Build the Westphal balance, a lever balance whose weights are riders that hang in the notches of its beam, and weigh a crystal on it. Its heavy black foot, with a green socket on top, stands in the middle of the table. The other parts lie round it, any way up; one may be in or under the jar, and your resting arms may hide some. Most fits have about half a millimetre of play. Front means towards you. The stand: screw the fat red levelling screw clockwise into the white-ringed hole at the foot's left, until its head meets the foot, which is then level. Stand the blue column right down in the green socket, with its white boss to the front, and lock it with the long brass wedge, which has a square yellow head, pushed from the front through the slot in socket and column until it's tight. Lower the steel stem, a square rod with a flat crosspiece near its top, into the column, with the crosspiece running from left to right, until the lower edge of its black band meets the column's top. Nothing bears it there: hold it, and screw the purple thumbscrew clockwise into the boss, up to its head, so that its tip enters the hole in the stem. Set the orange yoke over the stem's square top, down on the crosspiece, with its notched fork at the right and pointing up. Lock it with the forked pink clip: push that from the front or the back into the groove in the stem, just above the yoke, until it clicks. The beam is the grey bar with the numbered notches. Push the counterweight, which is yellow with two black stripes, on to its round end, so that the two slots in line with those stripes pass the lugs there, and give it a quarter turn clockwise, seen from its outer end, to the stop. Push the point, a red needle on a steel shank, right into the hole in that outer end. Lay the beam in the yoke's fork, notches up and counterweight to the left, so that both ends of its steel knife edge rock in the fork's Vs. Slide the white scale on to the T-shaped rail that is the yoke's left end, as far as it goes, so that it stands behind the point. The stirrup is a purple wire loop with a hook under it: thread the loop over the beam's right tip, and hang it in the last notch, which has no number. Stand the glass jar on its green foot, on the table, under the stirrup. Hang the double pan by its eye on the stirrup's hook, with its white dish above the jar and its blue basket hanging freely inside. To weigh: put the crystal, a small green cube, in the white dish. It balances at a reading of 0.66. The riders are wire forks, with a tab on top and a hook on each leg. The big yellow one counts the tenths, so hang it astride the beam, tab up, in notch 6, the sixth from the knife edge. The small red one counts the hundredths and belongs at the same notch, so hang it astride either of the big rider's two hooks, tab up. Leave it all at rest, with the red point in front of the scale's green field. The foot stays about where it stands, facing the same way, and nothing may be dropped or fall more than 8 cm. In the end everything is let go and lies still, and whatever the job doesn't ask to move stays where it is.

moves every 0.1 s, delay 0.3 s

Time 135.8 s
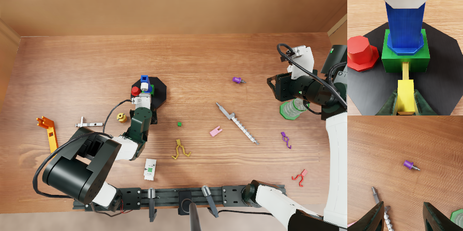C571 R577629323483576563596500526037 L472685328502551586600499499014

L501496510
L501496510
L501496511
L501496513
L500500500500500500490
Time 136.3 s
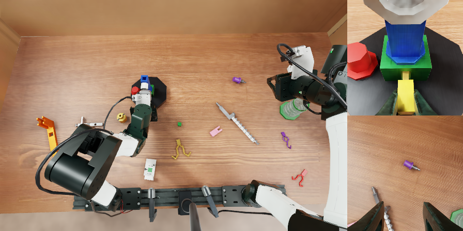C571 R577629323483576563596500526037 L473686331502552586600499498014

L500500500
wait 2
L500500499500500500514
L500500500500500500511
L500500500500500500508
hold
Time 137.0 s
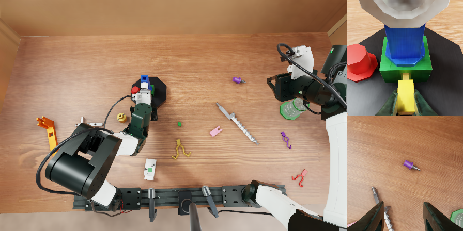C571 R577629323483576563596500526037 L473686331502552586600500498015

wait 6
L500496492
L500487478
L498484471
L498486476
L498496485
L497505488
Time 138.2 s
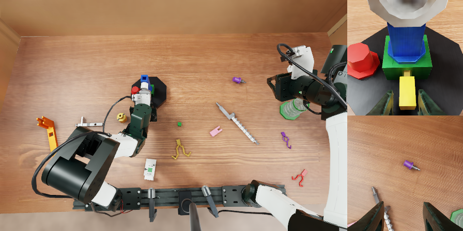C571 R577629323483576563596500526037 L472684329502552585600500498025

L497506489
L498505490
L498505490
L498505490
L498505490
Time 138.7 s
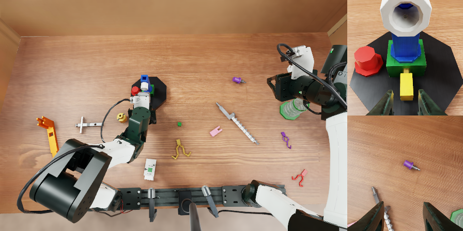C571 R577629323483576563596500526037 L472680327502550587600500498025

L498505490
L498505490
L498502492
L499500496
L500499498
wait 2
L501504498500500500476
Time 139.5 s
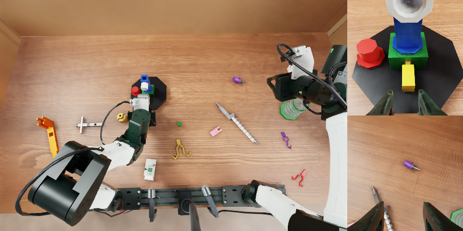C571 R577629323483576563596500526037 L472681325501551586600500499025

L501507498499500501476
L501510498499500501493
L501513498
L501514497
L500513500
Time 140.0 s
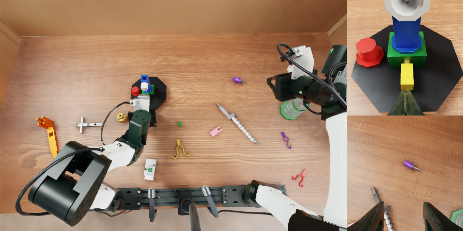C571 R577629323483576563596500526037 L472681324501551586600500499000

L500510504
L500508504
L500505504
L500502505
L500502505
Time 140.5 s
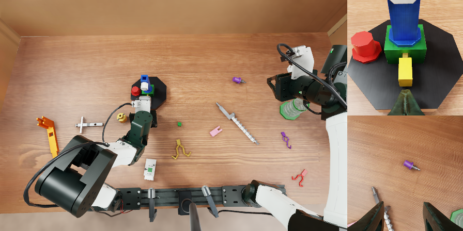C571 R577629323483576563596500526037 L472684324501552585600501499000

L500502505
L501502505
L501502505
L501502505
L501502505
L501502505
L501500505
L501498505
L502497503
L502499502
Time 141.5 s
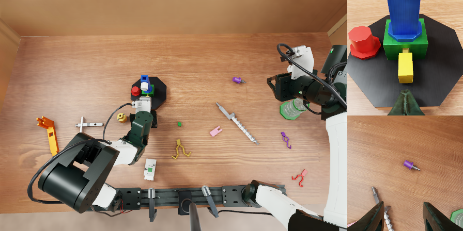C571 R577629323483576563596500526037 L472686324501553585600501499000

L501499502
L501499502
L501499502
L501499502
L501499502
L501499502
L501499502
L501499502
L501499502
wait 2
L501500502
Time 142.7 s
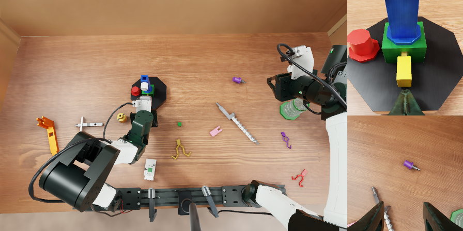C571 R577629323483576563596500526037 L473685325501552585600501499000

L501500504
L500500506
L500500506
L499500506
L500501506
L499501506
L499499508
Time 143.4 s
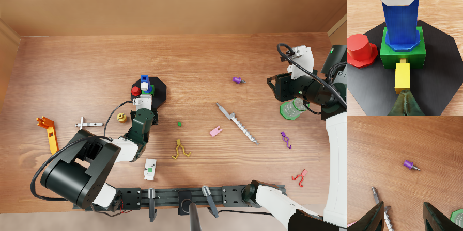C571 R577629323483576563596500526037 L473685327501552586600500499000

L499498510
L499497511
L500500500500500500500
L500500500
hold
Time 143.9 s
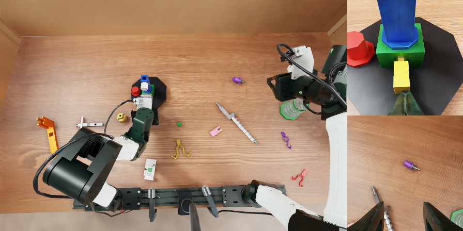C571 R577629323483576563596500526037 L474687327502553585600500498000

hold
L499498493
L497495479
L495493472502499501500
L495494476
L496496487
L495498492
L496499493
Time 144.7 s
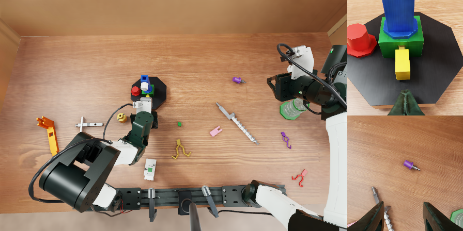C571 R577629323483576563596500526037 L473686323502553585600500497000

L496499493
L497499493
L497499492
L497499493
L497499493
L497499492
L497499493
L497499493
L497499493
L497499493
L497499493
L498499494
L498500496
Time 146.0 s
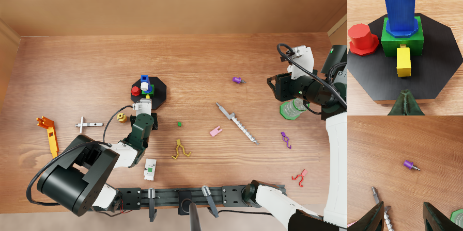C571 R577629323483576563596500526037 L473685322501552585600501498000

L499501498
L499501498
hold
hold
hold
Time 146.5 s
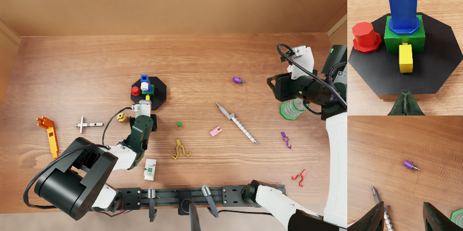C571 R577629323483576563596500526037 L472685320501552585600501498000

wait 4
R499508507497510504527 L484495499498501500500
R498516513493519508527 L468489498495502500500
R498529521488533513513 L449482497493504500500
R496538526484542516500 L443477498492508500500
R497541528483550517500 L442476497492512501500
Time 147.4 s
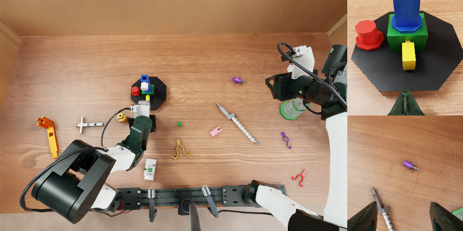C571 R578630324484576563597502523056 L469685319500554584600501500000

R500538530483554517500 L446473500493516500500
R501529533486557516500 L449464507496518500500
R501526533487557516500 L448459510498519500500
R499528532487557516500 L446458510498520501500
R497529532487557515500 L443460510499520501500
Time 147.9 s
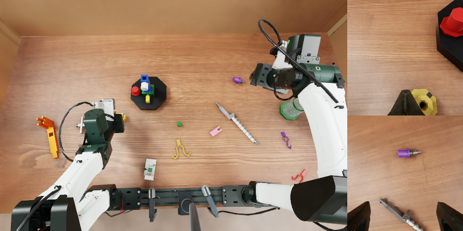C571 R575647334496589546594519471063 L438680314496569572600501505000

R495530533487556515500 L449466510500519502500
R493530534488556515500 L455471510501517503500
R492531534488555515500 L474479510503514503500
R490532534488555515500 L487486510504511502500
R490536527492543512500 L498493507504508500500
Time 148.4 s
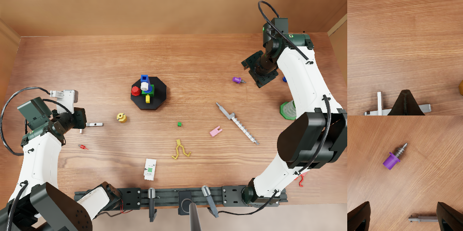C571 R574662345503598520549517414063 L413668313504578563600498496000

R491539520496531509500 L498495506503506499500
R493525510498518505500 L498495506503504499500
R494510507500510503500 L497495506503503499500
R496502505501505501500 L497496506502503498500
R497500506 L497495506502503498500
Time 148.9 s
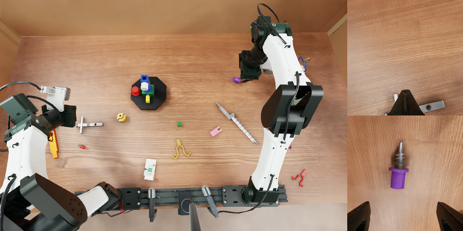C571 R571677355496600504496504400063 L409665314507577563599501487000

R497500505 L497495506502502498500
R497500506 L497495506503502499500
R497500505 L497495506503502499500
R497500505 L497495506503502498500
R497500505 L497495506503502498500
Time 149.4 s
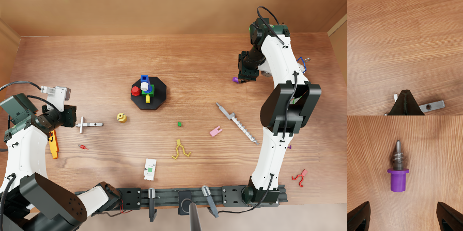C571 R571679355495600504490503401063 L409665314508578563599501486000

R497500505 L497495506503502499500
R498500505 L497495506503502499500
R499500505 L497495505502502499500
R499500504 L497495506502502499500
R498500504 L497495506503502499500
R498501504 L497495506503502499500
R498501504 L497495506502502499500
R499501504 L497495506502502499500
R499501504 L497495506503502499500
R498501504 L497495506503502499500
R498500504 L497495505502502499500
R498501504 L497495505502502499500
R499501504 L497495506503502499500
R499500504 L497495506503502499500
R499501504 L497495505502502499500
R498501504 L497495505502502499500
R498501504 L497495506503502499500
R498501504 L497495506503502499500
R499500504 L497495505502502499500
R499501504 L497495506502502499500
R499501503 L497495506503502499500
R499501503 L497495506503502499500
R499501502 L497495506502502499500
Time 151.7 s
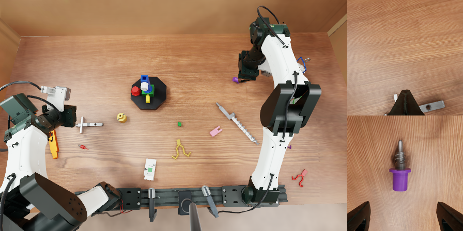C571 R571678356495600504489504401063 L409665314508578563599501486000

R499507504498500500500 L497495505502502499500
R498512506496499501500 L497495506503502499500
R498516506494499501500 L497495506503502499500
R498514502494499501500 L497495505502502499500
R498511501497499500500 L497495506502502499500
R498507501 L497495506503502499500
R498507500 L497495506503502499500
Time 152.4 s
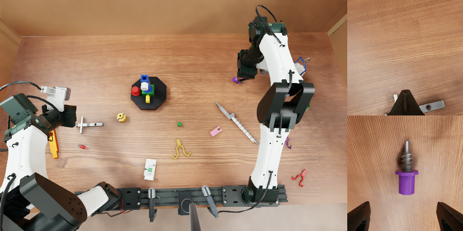C571 R571682358494600502489501401063 L409665314508577563599501486000

R498510499 L497495506503502499500
R498513498 L497495506502502499500
R498512495497499500500 L497495505502502499500
R498511494496499500500 L497495506503502499500
R498509495496499500500 L497495506503502499500
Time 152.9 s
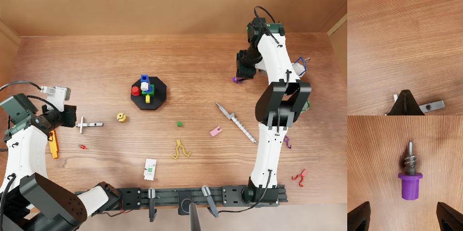C571 R571683359494600502489501401063 L409665314508577563599501486000

R498509495497499500500 L497495506502502499500
R498507497 L497495505502502499500
R498504496 L496495506503502499500
R498505495 L497495506503502499500
R498504496 L497495506502502499500
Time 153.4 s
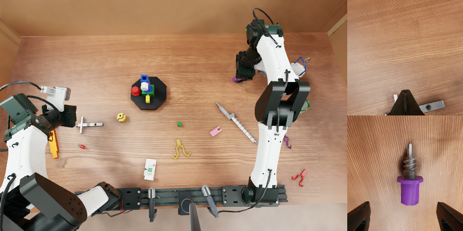C571 R571685359494600501489500401063 L409665314508577563599501486000

R498504495 L497495505502502499500
R498504496 L497495506503502499500
R498504496 L497495506503502499500
R498504496 L497495505502502499500
R498504496 L497495505502502499500
R498504496 L497495506503502499500
R498504496 L497495506503502499500
R498504496 L497495506502502499500
R498503497 L497495505502502499500
R498501499 L497495506503502499500
L497495506503502499500
L497495505502502499500
L497495505502502499500
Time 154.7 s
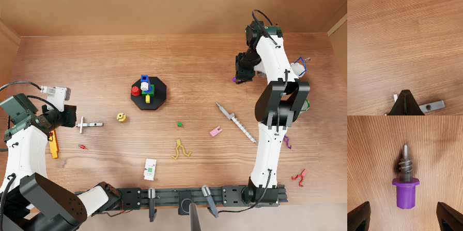C571 R571686358494600499489498401063 L409665314508577563599501486000

L497495506503502499500
L497495506503502499500
L497495505502502499500
L497495505502502499500
L497495506503502499500
R500505501 L497495506503502499500
R500509501 L497495506502502499500
R500512499 L497495505502502499500
R500510497 L497495506503502499500
R500509497 L497495506503502499500
R500509498 L497495505502502499500
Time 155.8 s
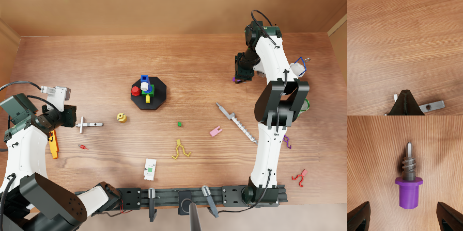C571 R570687359494600500490499400063 L409665314508577563599501486000

R500512498 L497495505502502499500
R499511497 L497495506503502499500
R499508498 L497495506503502499500
R499507497 L497495505502502499500
R500504498 L497495505502502499500
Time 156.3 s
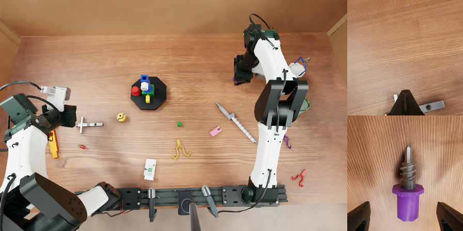C571 R570691358494600500490499400063 L409665314508577563599501486000

R500504498 L497495506503502499500
R500504498 L497495506503502499500
R501504498 L497495505502502499500
R500504498 L497495505502502499500
R500504498 L497495506503502499500
R501504498 L497495506503502499500
R500504498 L497495505502502499500
R500504498 L497495505502502499500
R500504498 L497495506503502499500
R500504498 L497495506503502499500
R501504498 L497495505502502499500
R501504498 L497495505502502499500
R500504498 L497495506503502499500
R500504498 L497495506503502499500
R500504498 L497495505502502499500
R500504498 L497495505502502499500
R501504498 L497495506503502499500
R500504498 L497495506503502499500
R500504498 L497495505502502499500
R500504498 L497495505502502499500
R501504498 L497495506503502499500
R501504498 L497495506503502499500
R500504498 L497495506502502499500
R500503498 L497495505502502499500
R501503498 L497495506503502499500
R501502499 L497495506503502499500
R500502499 L497495505502502499500
R501502499 L497495505502502499500
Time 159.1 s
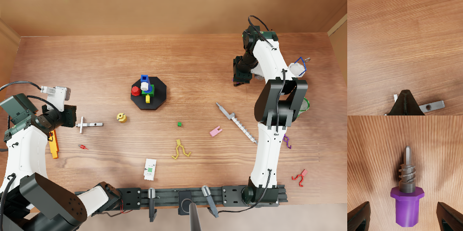C571 R570692358494600499490499400063 L409665314508577563599501486000

R501502499 L497495506503502499500
R501502499499501500460 L497495506503502499500
R500502499499501500460 L497495505502502499500
R500502499499501500466 L497495505502502499500
R500502500500501500484 L497495506503502499500
R500501500500501500490 L497495506503502499500
R501501499499501500490 L497495505502502499500
R501501499499501500490 L497495505502502499500
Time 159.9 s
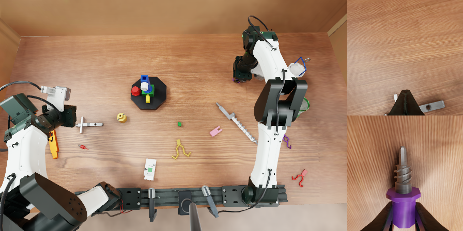C571 R570692358494600499490498400019 L409665314508577563599501486000

L497495506503502499500
L497495506503502499500
L497495505502502499500
L497495505502502499500
L497495506503502499500
L497495506503502499500
L497495505502502499500
L497495505502502499500
L497495506503502499500
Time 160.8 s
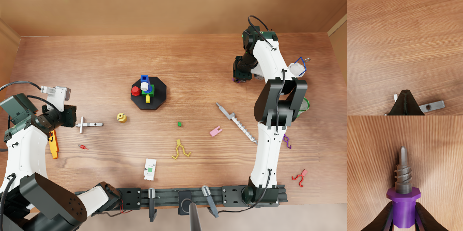C571 R570692358494600499490499400019 L409665314508577563599501486000

L497495506503502499500
L497495505502502499500
L497495505502502499500
L497495506503502499500
L497495506503502499500
L497495505502502499500
L497495505502502499500
L497495506503502499500
L497495506503502499500
L497495505502502499500
L497495505502502499500
L497495506503502499500
L497495506503502499500
L497495505502502499500
L497495505502502499500
L497495506503502499500
R499488500 L497495506503502499500
R499474499501499500490 L497495506502502499500
R481467492506492502490 L497495505502502499500
R463462488514484504490 L497495505503502499500
R443458477518476506490 L497495506503502499500
R430455471520471507490 L497495505502502499500
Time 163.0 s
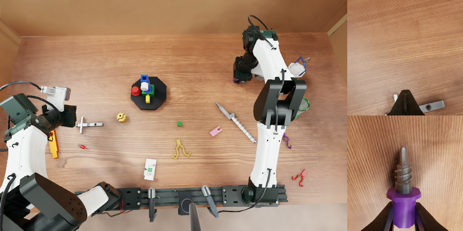C571 R570692356494600495490495401019 L409665314508577563599501486000

R428456469521469508490 L497495505502502499500
R431461467520469508490 L497495506503502499500
R433464466520469508490 L497495506503502499500
R433466465520468508490 L497495505502502499500
R433466464520468508490 L497495505502502499500
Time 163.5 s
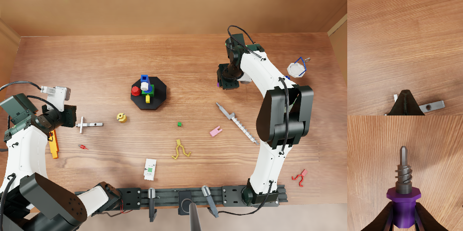C571 R548685346486598512519514403019 L409665314508577563599501486000

R433465464520468508490 L497495506503502499500
R433466464520469508490 L497495506503502499500
R434466464520469508490 L497495505502502499500
R435467463520469508490 L497495505502502499500
R435467463521469509490 L497495506503502499500
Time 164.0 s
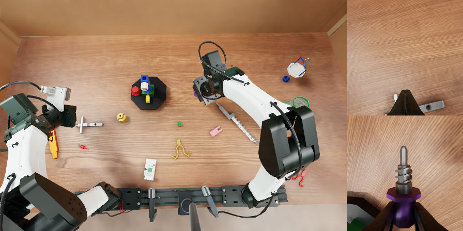C571 R521680333470592525551537423019 L409665314508577563599501486000

R435467462521469509490 L497495506503502499500
R436468461521469508490 L497495505502502499500
R437467461521469508490 L497495505502502499500
R438467461521469509490 L497495506503502499500
R455470483517476507490 L497495506503502499500
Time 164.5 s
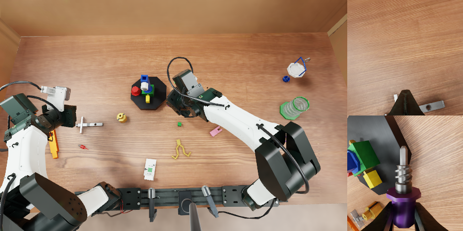C571 R493674320450582529571557458019 L409665314508577563599501486000

R472477503512482505490 L497495505502502499500
R484480512509489504490 L497495505502502499500
R491480510507493504490 L497495506503502499500
R496479505506496504490 L497495506503502499500
R496478505505497504490 L497495505502502499500
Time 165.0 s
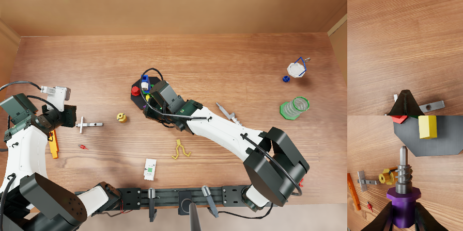C571 R474670311437574524574567492019 L409665314508577563599501486000

R497480505505498504490 L497495505502502499500
R497479505505498504490 L497495506503502499500
R497480504504498504490 L497495506503502499500
R497480505504498504490 L497495505502502499500
R497480505504498504490 L497495505502502499500
R498480505505498504490 L497495506503502499500
R498481505505498504490 L497495506503502499500
R498482504504498504490 L497495505502502499500
